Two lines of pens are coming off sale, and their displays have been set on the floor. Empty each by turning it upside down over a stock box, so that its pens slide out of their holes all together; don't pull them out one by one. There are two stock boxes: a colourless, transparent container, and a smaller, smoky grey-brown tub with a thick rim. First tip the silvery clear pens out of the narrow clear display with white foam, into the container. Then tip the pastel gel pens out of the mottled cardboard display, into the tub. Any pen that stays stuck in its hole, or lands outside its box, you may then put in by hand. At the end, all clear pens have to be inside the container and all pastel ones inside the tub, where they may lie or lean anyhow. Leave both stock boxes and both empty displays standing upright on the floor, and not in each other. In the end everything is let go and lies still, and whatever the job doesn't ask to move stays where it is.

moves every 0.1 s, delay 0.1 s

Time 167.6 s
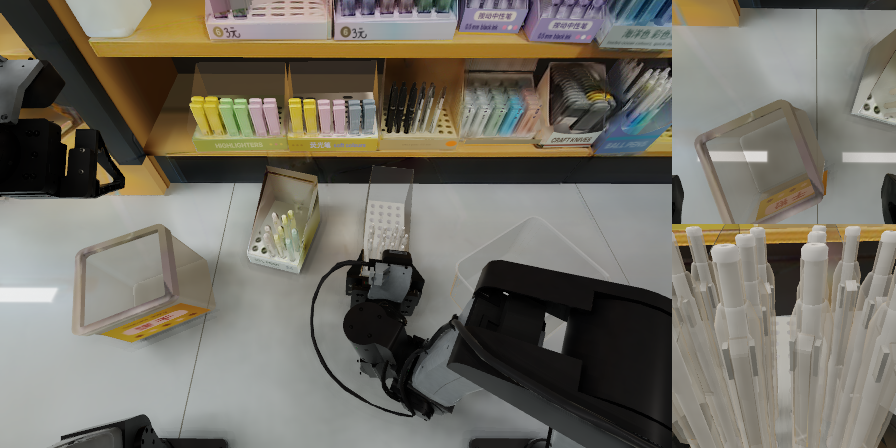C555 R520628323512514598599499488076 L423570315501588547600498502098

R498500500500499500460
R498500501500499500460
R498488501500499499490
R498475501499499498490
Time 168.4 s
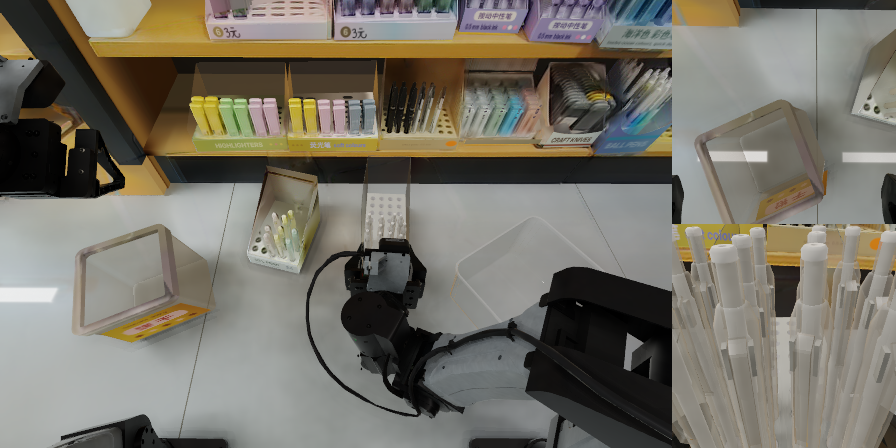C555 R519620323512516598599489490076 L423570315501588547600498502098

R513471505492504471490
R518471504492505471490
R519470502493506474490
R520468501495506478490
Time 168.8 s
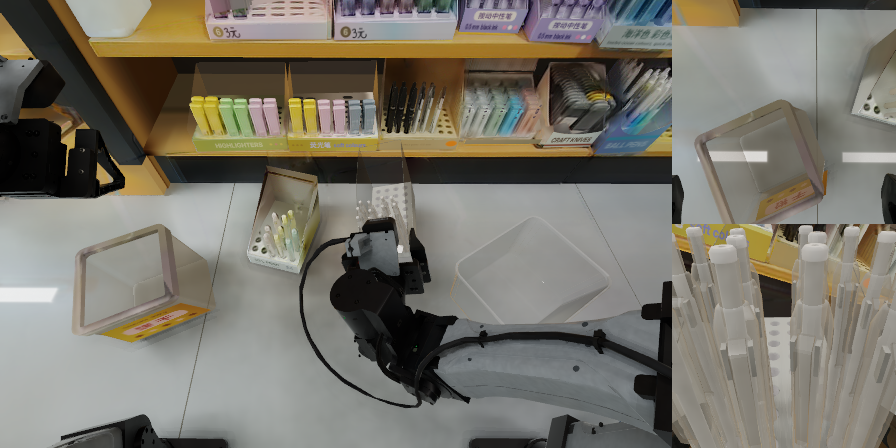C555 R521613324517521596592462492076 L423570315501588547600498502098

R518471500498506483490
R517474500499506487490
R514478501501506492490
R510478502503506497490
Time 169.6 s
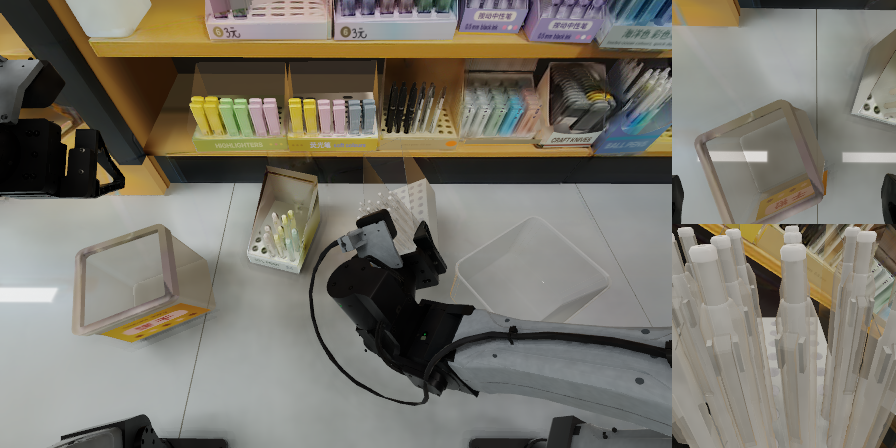C555 R525611324523525594580440496076 L423570315501588547600498502098

R504478503506505505490
R503486502504504503490
R501494501502502502490
hold
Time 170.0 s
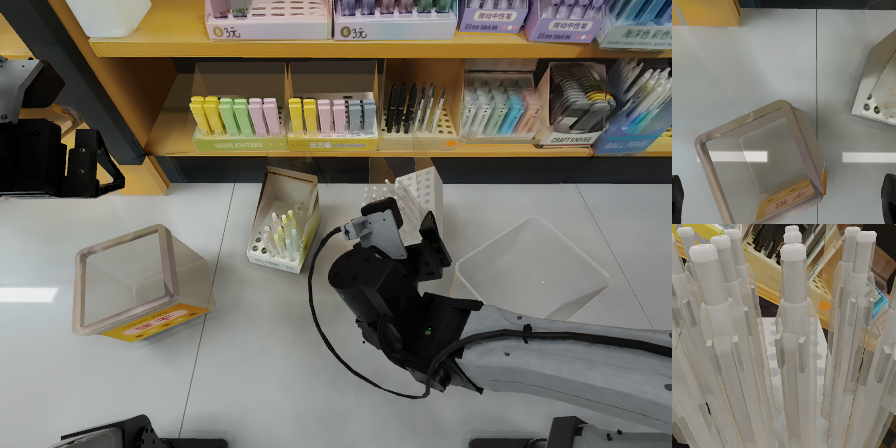C555 R526604325526521594582443490076 L423570315501588547600498502098

R501503499
R500503500
R500503500
R500503499
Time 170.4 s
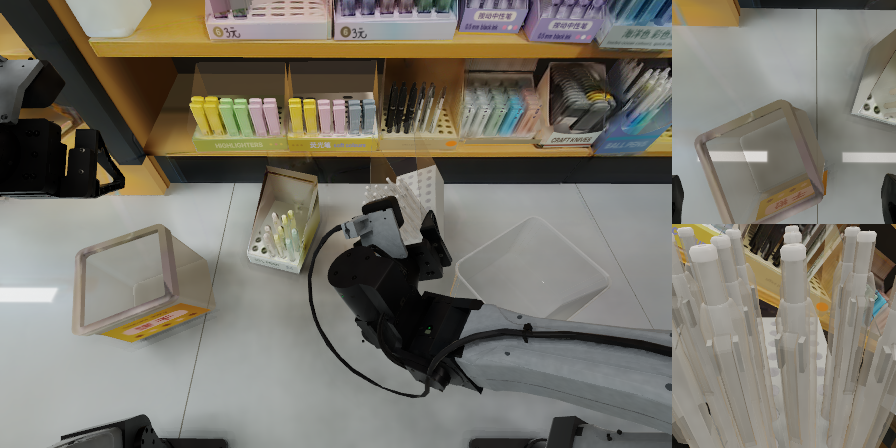C555 R526604325527520594582444489076 L423570315501588547600498502098

R500503499
R500503499
R500502499
R500502499
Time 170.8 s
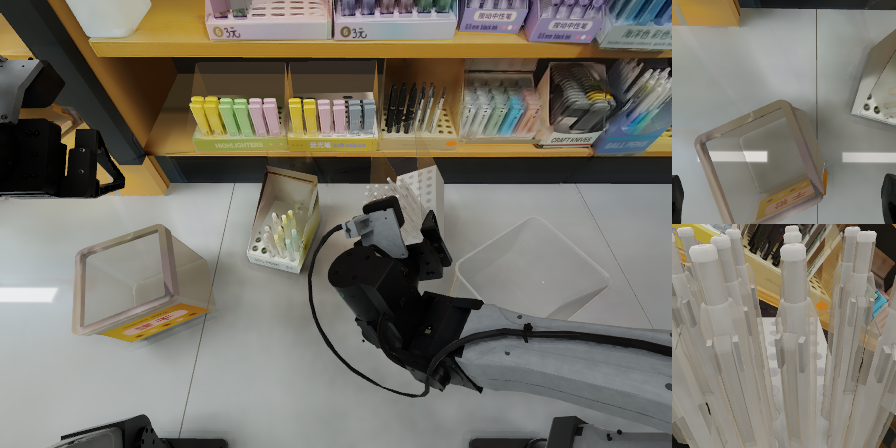C555 R526604325527520594582444488076 L423570315501588547600498502098

R500502499
R500502500
R500502500
R500502500
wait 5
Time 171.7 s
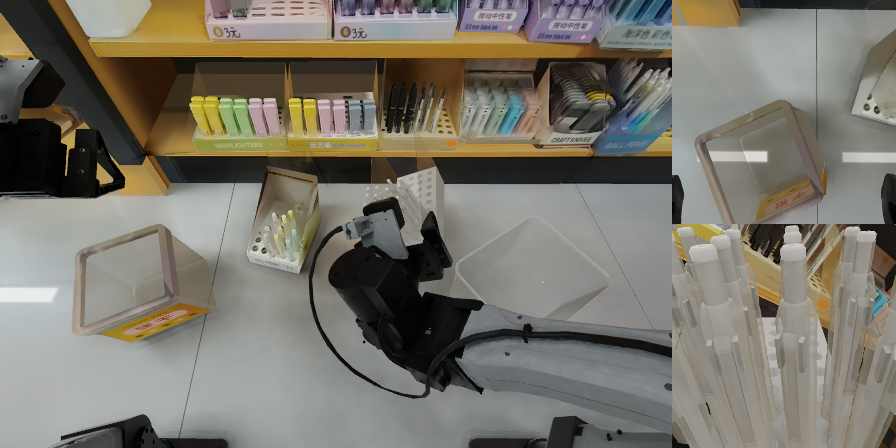C555 R526605325527521594582444489076 L423570315501588547600498502098

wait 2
R504495499499501496490
R508490499497501491490
R517484497495503484490
R524478497493505479490
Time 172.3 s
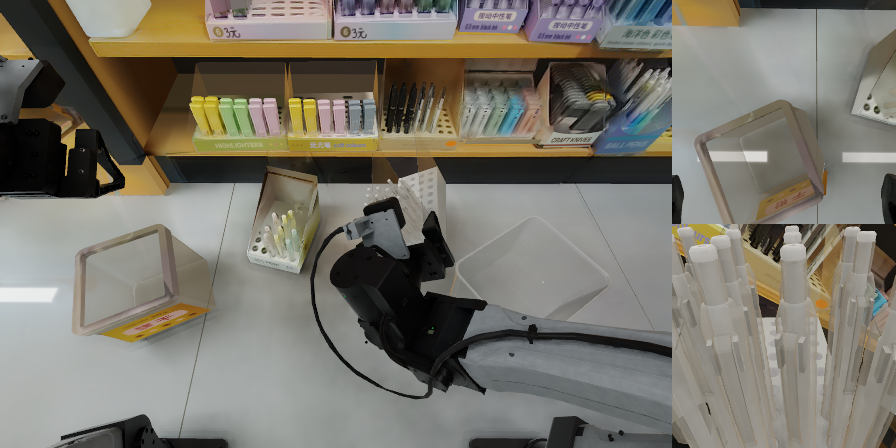C555 R528604324527522594580441490076 L423570315501588547600498502098

R529476497492506475490
R534476496491508473490
R539479494490509471490
R541482493489509471490
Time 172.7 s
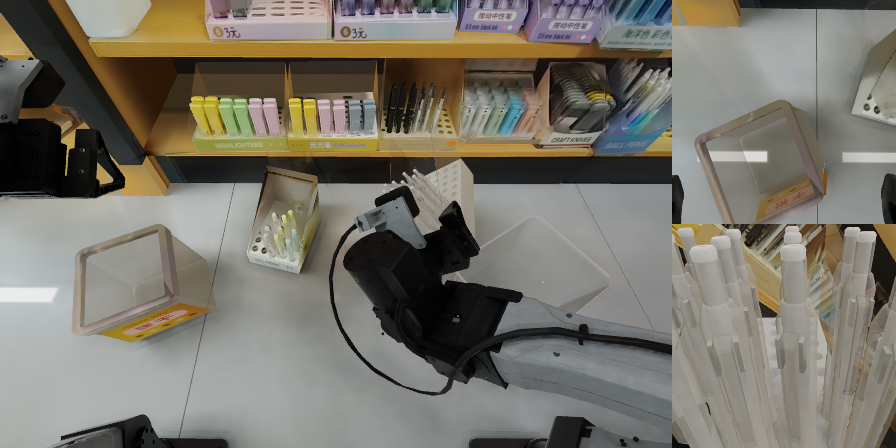C555 R536599324535523591567426493076 L423570315501588547600498502098

R544484491489510471490
R545485489488510471490
R546486487488510471490
R547487485488511472490
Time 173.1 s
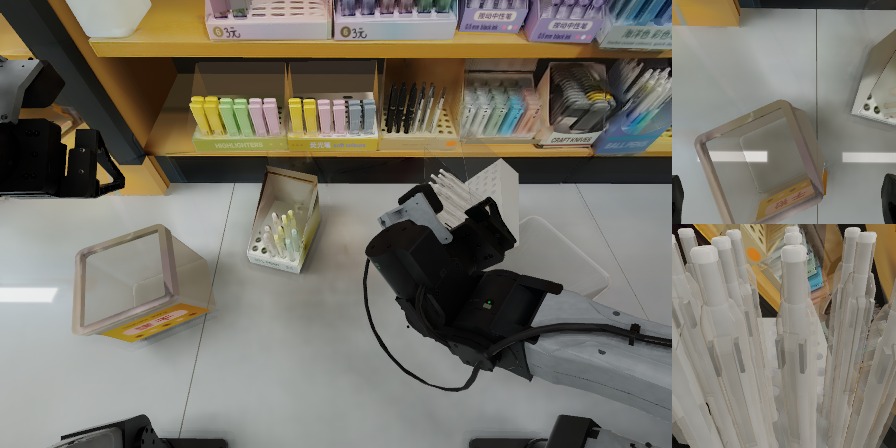C555 R548596321548524585548412498076 L423570315501588547600498502098

R548489483488511472490
R549492480487511471490
R548495477486511471490
R548497475485511470490
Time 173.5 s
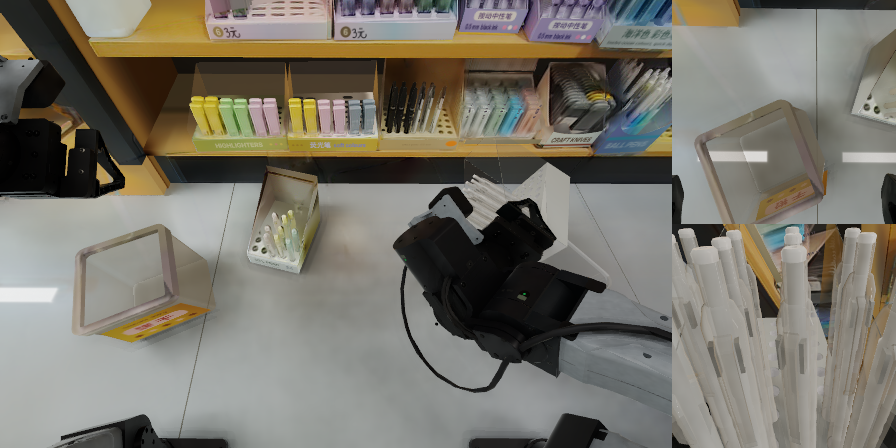C555 R562594317560523577530405505076 L423570315501588547600498502098

R546497474483510470490
R545495473482509470490
R541492473482508470490
R538490473481508470490
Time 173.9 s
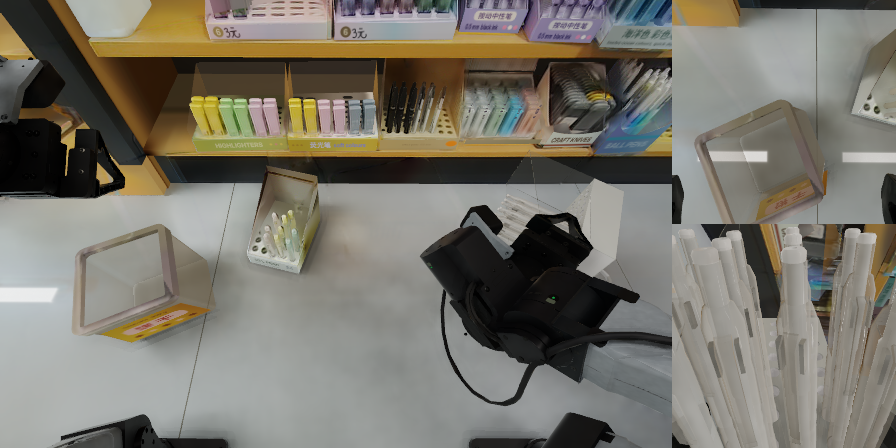C555 R575595311571521568512402518076 L423570315501588547600498502098

R533489475479507470490
R530487477478506470490
R526485479477505471490
R523483481477504471490
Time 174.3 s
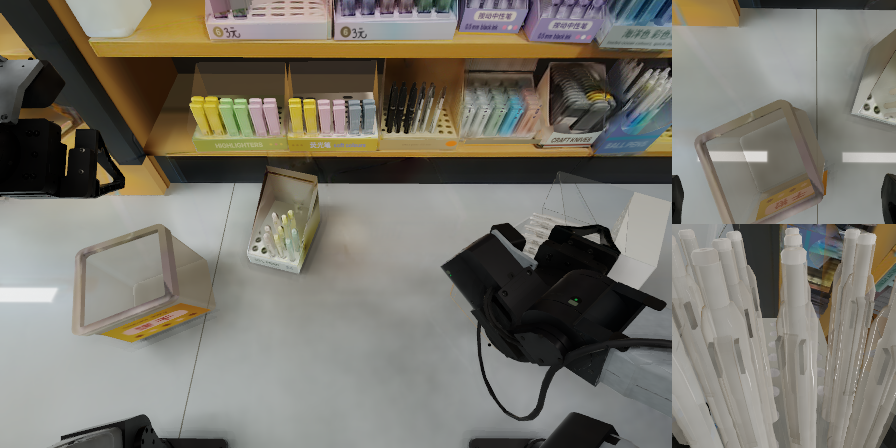C555 R584594305578518560496406534076 L423570315501588547600498502098

R517483486475502471490
R513481491474501472490
R507480497474499473490
R504478501474499474490
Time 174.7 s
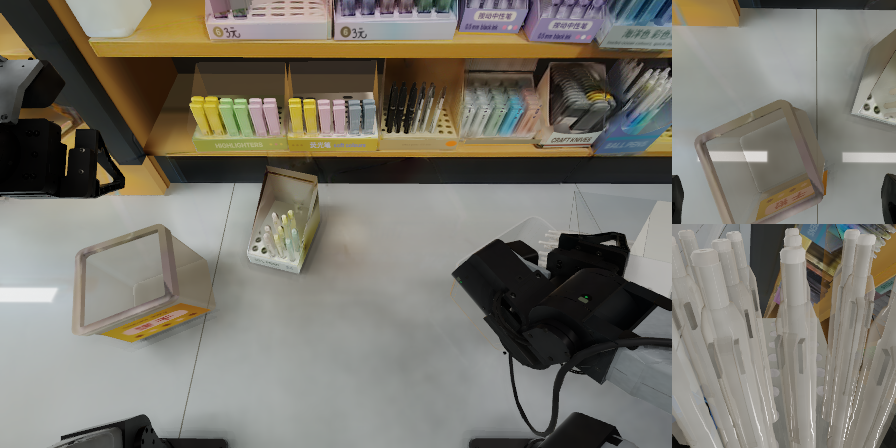C555 R588594301582516554481418554076 L423570315501588547600498502098

R499478505474498474490
R497479507473497474490
R495481509473497474490
R495482510473496474490
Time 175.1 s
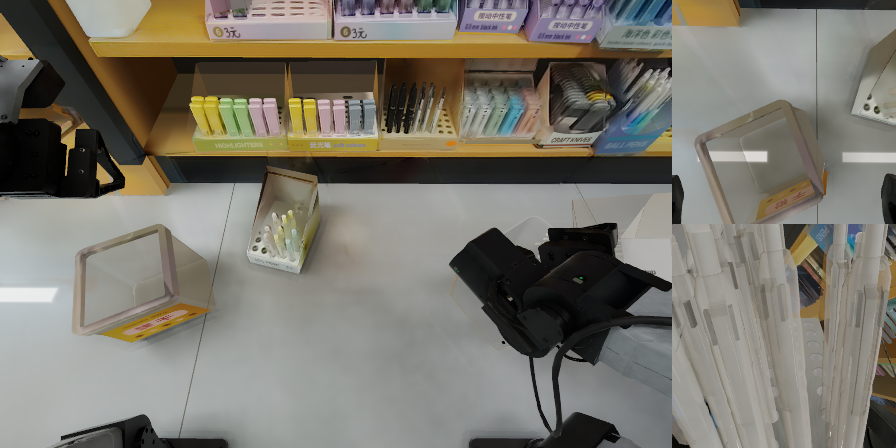C555 R588591303583516553469435569076 L423570315501588547600498502098

R494484511474496475490
R495486510477497477490
R495487510480497479490
R496489507484498483490
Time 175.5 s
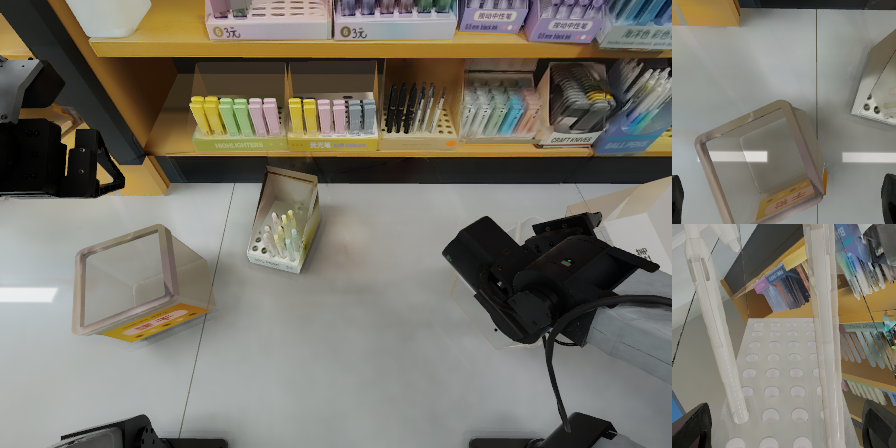C555 R586589306584515553458456579076 L423570315501588547600498502098

R497490505485498484490
R496490507484498483490
R497491505485498484490
R498492504486498485490
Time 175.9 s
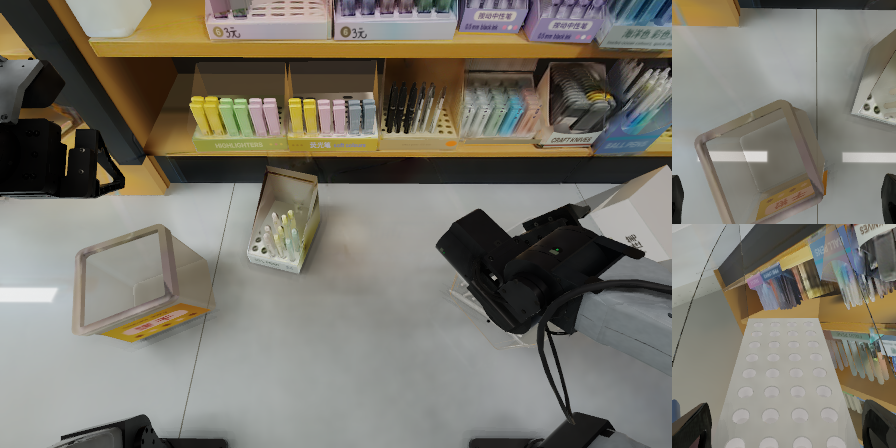C555 R585589308584514553454468582076 L423570315501588547600498502098

R498492504488499486490
R498492504491499487490
R499492503492499489490
R500491500493499490490
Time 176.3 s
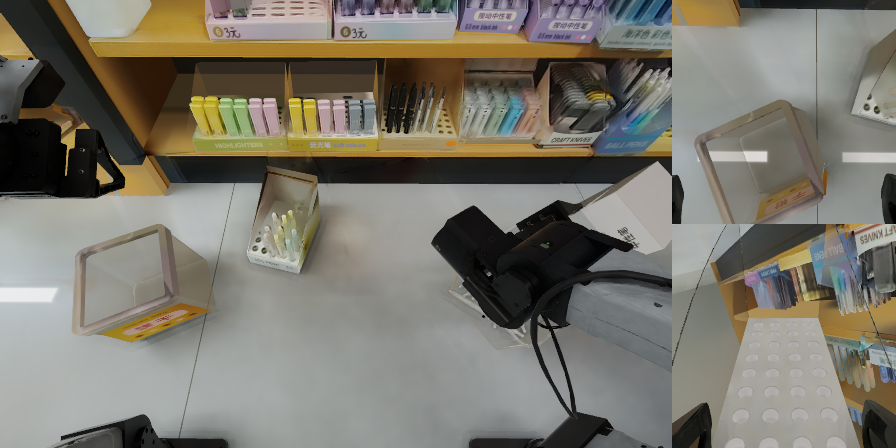C555 R584589309584513553451475584076 L423570315501588547600498502098

R501491500495499491490
R501491499495500491490
R501491499496500491490
R501493498496500492490
